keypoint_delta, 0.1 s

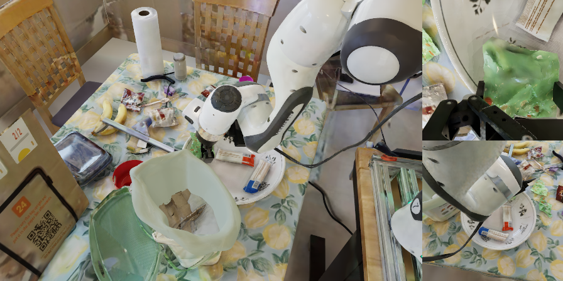R -32 831 682, -19 92 35, 13 37 -92, 79. Camera 902, 0 76 65, 100 0 0

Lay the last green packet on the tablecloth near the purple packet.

R521471533516513484511497500
